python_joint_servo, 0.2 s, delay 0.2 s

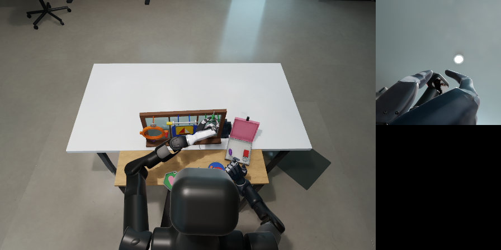R joints -20 -28 35 18 114 14 65, 371 -213 223, -11 -9 99, 73 67 15, 21, tips 1 92 167, 1 135 181, -12 97 120, -32 101 120, -51 103 118. L joints -66 23 -53 13 135 8 19, 563 -72 314, 91 -23 34, -24 -97 -1, 12, tips -13 113 154, -13 153 160, 5 116 106, 20 117 104, 41 119 104. Camera -81 41 1200, 56 1 -83, 3 -100 1
right.servo_j([-0.346, -0.489, 0.610, 0.310, 1.983, 0.237, 1.133])
right.gripper.move(0.021)
right.move_thumb(0.001, 0.092, 0.167)
right.move_index(0.001, 0.135, 0.181)
right.move_middle(-0.012, 0.097, 0.120)
right.move_ring(-0.032, 0.101, 0.120)
right.move_little(-0.051, 0.103, 0.118)
left.servo_j([-1.152, 0.396, -0.931, 0.235, 2.355, 0.133, 0.324])
left.gripper.move(0.012)
left.move_thumb(-0.013, 0.113, 0.154)
left.move_index(-0.013, 0.153, 0.160)
left.move_middle(0.005, 0.116, 0.106)
left.move_ring(0.020, 0.117, 0.104)
left.move_little(0.041, 0.119, 0.104)

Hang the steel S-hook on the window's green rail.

right.gripper.move(0.027)
left.servo_j([-1.148, 0.395, -0.928, 0.231, 2.346, 0.123, 0.322])
left.gripper.move(0.000)
